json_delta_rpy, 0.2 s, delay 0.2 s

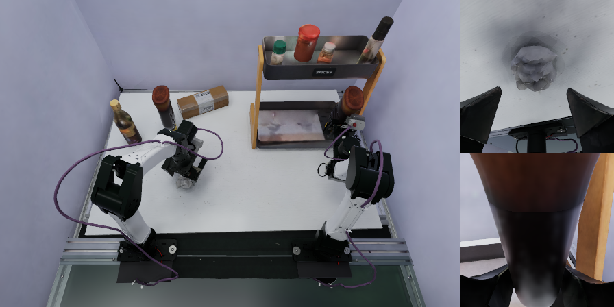R 476 -413 145, 98 -16 14, -15 -99 -3, 54. L 266 197 49, 12 -5 -99, -39 -92 0, 95. Camera -161 19 949, 51 0 -86, 0 -100 0

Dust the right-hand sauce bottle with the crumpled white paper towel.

{"right": {"position": {"x": 17.3, "y": 1.2, "z": -9.7}, "rotation": {"roll": 0.0, "pitch": 2.8, "yaw": 0.4}, "grip": 0.15}, "left": {"position": {"x": -0.1, "y": 0.0, "z": 0.6}, "rotation": {"roll": 0.1, "pitch": -0.2, "yaw": 0.0}, "grip": 1.00}}
